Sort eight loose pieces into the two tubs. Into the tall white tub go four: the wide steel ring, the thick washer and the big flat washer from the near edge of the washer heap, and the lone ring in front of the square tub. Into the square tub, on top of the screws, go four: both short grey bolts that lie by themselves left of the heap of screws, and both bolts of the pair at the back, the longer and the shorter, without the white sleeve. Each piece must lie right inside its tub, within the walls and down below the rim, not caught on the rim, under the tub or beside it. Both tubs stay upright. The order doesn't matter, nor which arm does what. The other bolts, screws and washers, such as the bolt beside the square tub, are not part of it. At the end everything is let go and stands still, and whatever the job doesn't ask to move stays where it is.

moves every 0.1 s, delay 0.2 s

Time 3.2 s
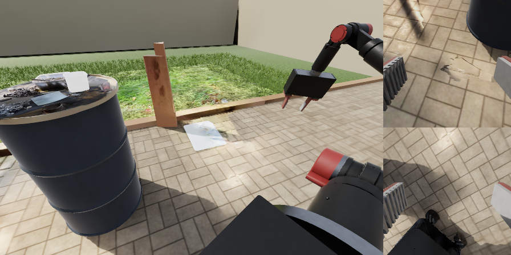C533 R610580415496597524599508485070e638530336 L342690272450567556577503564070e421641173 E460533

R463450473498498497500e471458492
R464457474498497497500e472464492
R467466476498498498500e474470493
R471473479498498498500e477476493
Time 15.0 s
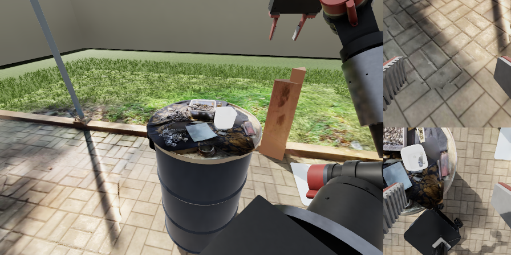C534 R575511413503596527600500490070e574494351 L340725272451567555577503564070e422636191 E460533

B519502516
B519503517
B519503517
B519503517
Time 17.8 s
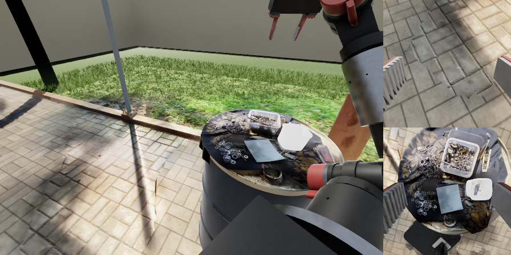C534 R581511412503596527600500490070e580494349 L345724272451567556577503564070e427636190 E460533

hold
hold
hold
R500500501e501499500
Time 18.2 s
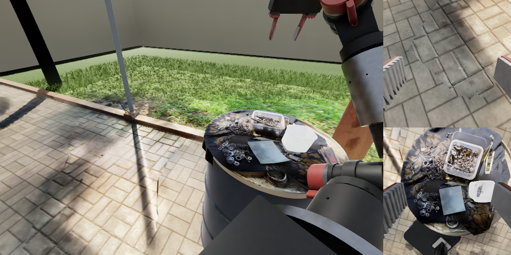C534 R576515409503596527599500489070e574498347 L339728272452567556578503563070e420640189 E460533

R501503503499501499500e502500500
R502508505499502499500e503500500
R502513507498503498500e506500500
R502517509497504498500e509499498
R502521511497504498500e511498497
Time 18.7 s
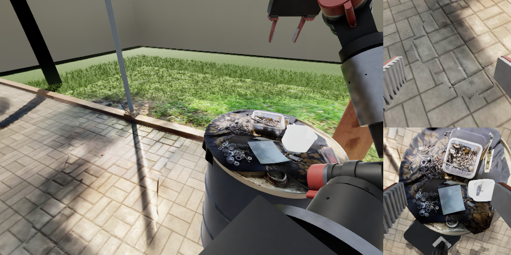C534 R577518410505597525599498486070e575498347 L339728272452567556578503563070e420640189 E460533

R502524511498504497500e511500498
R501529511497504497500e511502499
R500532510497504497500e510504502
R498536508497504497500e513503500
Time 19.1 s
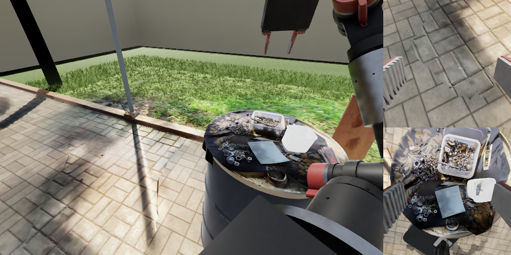C534 R578528415510597520598494480070e580498347 L339728272452567556578503563070e420640189 E460533

R496540506497503497500e514503500
R494543503498503498500e515503499
R491545499498503498500e515503499
R488547495e514505500
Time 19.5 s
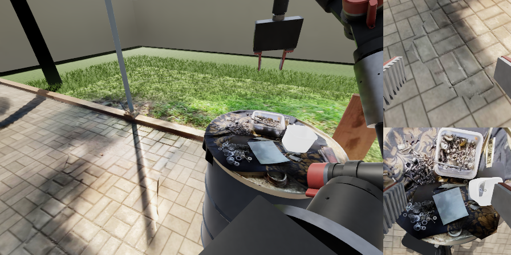C534 R576545418516598515596488474070e585500347 L339728272452567556578503563070e420640189 E460533

R486549490498501500500e516505499
R484548485e515505500
R481548480498500501500e514506499
R480547475498500502500e514506500
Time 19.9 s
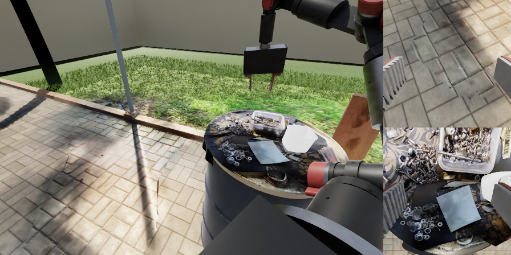C534 R570566415517598511595486471070e592502347 L339728272452567556578503563070e420640189 E460533

R480544470498499503500e515506499
R480541467498499504500e514506498
R480539464497499504500e513506499
R481535461497499505500e512506499
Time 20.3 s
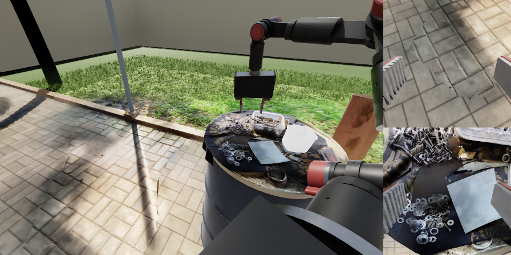C534 R561586403514599509595489471070e598504347 L339728272452567556578503563070e420640189 E460533

R483531460497499505500e512505498
R485527460497499504500e510506499
R487523462497499504500e509505499
R489519465497499504500e508504499
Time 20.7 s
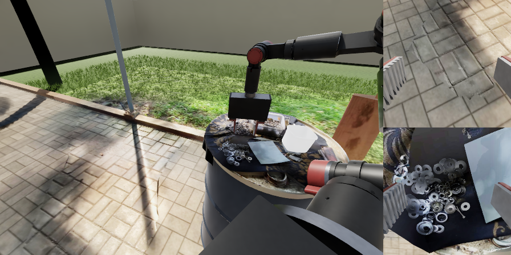C534 R553601387507600504596494472070e603507346 L339728272452567556578503563070e420640189 E460533

R491515470497500504500e507504499
R493511475498499503500e505503499
R495508482499499502500e504502499
R497504490e502502499
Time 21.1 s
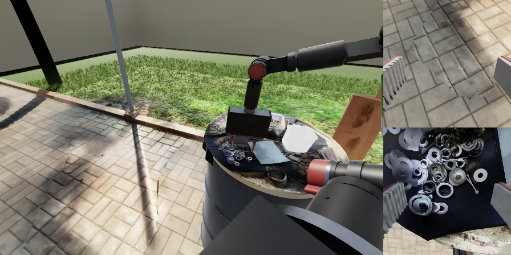C534 R548609373502600501596498473070e606508346 L339728272452567556578503563070e420640189 E460533

R499501496e501501499
hold
hold
hold
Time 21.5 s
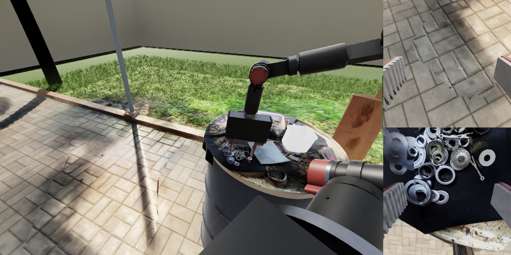C534 R547611369501600500596500473070e607509346 L339729272452567556578503563070e420640189 E460533

hold
R500501500499500500461
R500503501499500500461
R500504501500500500471
R499504501500500500483
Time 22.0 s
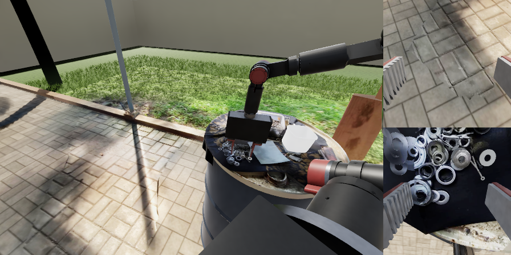C534 R547611369500600500596500473055e607509346 L339728272452567556578503563070e420640189 E460533

R499503501499500500494
R500503501
R500503501
R499503501
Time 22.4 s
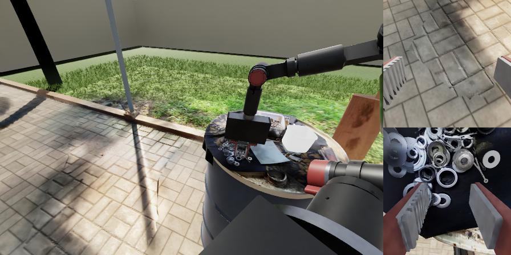C534 R547612370500600499596500473033e607510347 L339729272452567556578503563070e420640189 E460533

R499504502500499500500
R499503501
R500503500
R500504500
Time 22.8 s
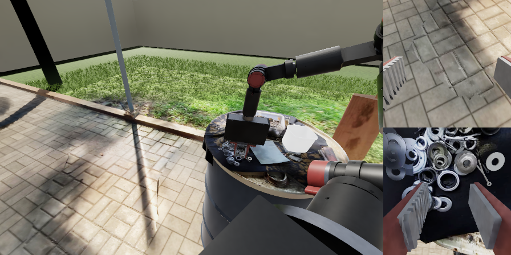C534 R547614370500600499596500474033e606510348 L339728272452567556578503563070e420640189 E460533

R500504500
R500504500
R500503500
R500503500
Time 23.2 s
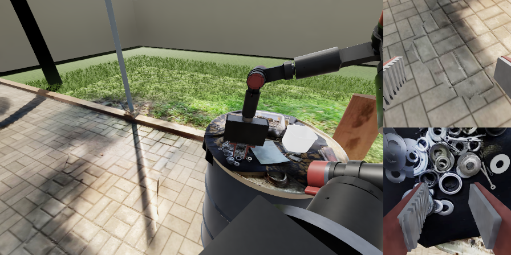C534 R546615370500600499597500474033e606510348 L339728272452567556578503563070e420640189 E460533

R500503500
R501504500
R500504500
R500502500
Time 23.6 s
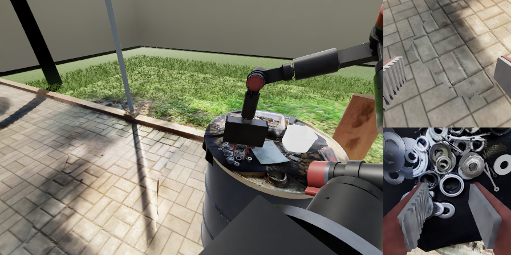C534 R546617370500600500597500474033e605511349 L339728272452567556578503563070e420640189 E460533

R500502500
R500502500
R501502500
R500503500
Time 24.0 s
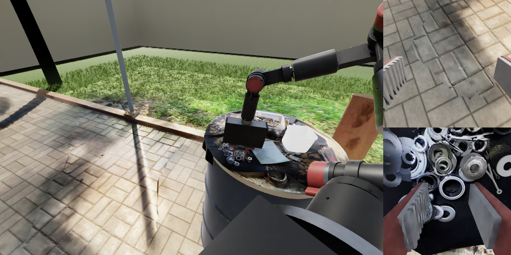C534 R546618370500600499597500474033e605511349 L339728272452567556578503563070e420640189 E460533

R500503500
R500502500
R500502500
R500503500
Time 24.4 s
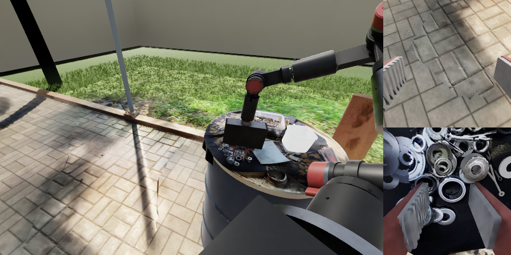C534 R546619371500600499597500474033e605511350 L339728272452567556578503563070e420640189 E460533

R500500500
R500500500
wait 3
R500501500
R500501500500500500468
R500501500500500500468
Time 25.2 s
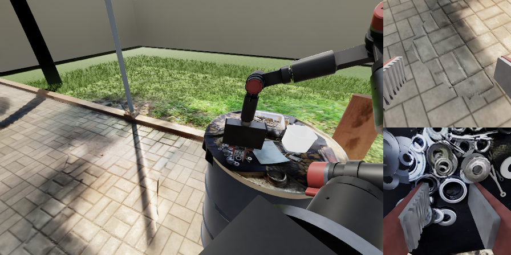C534 R546619371500600499597500474032e604511350 L339728272452567556578503563070e420640189 E460533

R501501500500500500479
R501501499500500500480
R500499500500500500480
R501500500500500500480
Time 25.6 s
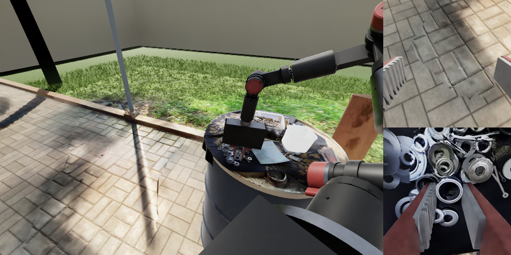C534 R545619371499600500597501474021e605511350 L339728272452567556578503563070e420640189 E460533

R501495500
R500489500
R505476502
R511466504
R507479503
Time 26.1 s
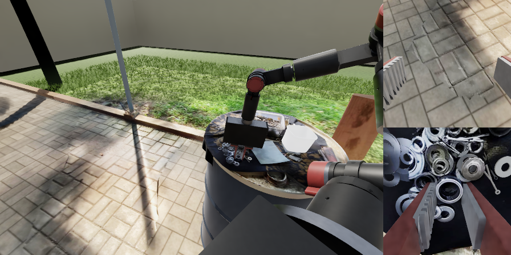C534 R547616371500600500597500474021e606511348 L339728272452567556578503563070e420640189 E460533

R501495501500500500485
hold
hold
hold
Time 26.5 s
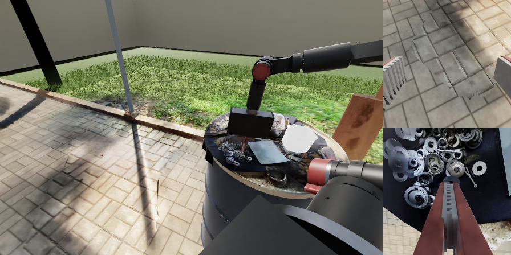C534 R549608372500600501596501474000e610510345 L339728272452567556578503563070e420640189 E460533

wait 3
R500501500500500500531
R500503499500501500531
R500504498500501500523
R501504498500501500511
R501503499
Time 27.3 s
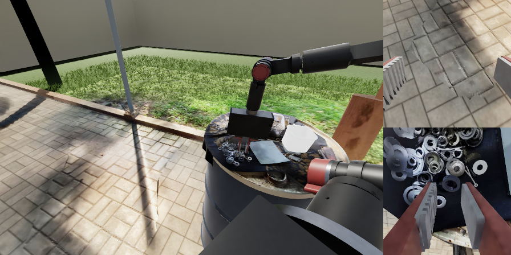C534 R549609371500600500596500474025e609510345 L339728272452567556578503563070e420640189 E460533

R500503499
R501504498
R501504498500501500500
R500504499
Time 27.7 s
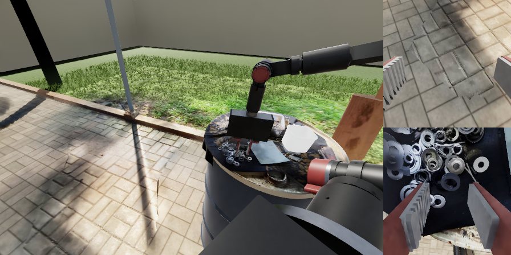C534 R549610371500600500596500473031e609510345 L339728272452567556578503563070e420640189 E460533

R500503499
hold
hold
hold
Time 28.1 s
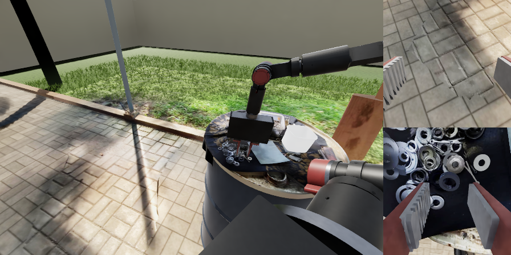C534 R549612370500600500596500472031e609510345 L339728272452567556578503563070e420640189 E460533

hold
R501502501505500499500
R501503501511499498500
R500502501510498498500
R500502501509498497500
R501504501510499497500
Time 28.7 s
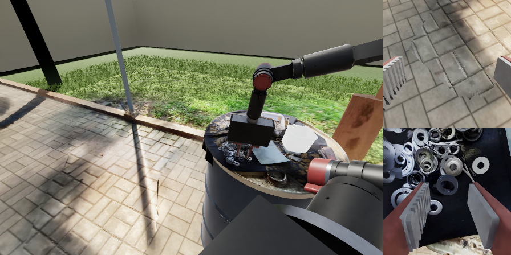C534 R550613370502600509596501472031e608508344 L339728272452567556578503563070e420640189 E460533

R501503501509498498500
R501502501510498497500
R500503501511498497500
R500502500509498497500
